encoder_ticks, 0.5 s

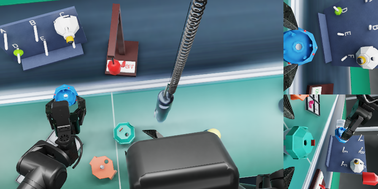R joints -3 -20 74 -59 -11 -43 -23, 255 72 56, 71 68 -17, 69 -72 1, 95. L joints 20 46 -20 -119 46 17 42, 410 283 126, 82 11 -57, 7 -99 -10, 71. Camera 69 50 1217, 29 -3 -96, -11 -99 0
2019,1818,2892,1374,1924,1561,1782,95,2279,2568,1818,695,2570,2237,2520,71

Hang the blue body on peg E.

2019,1818,2892,1374,1924,1561,1782,95,2216,2503,1811,851,2487,2089,2427,58
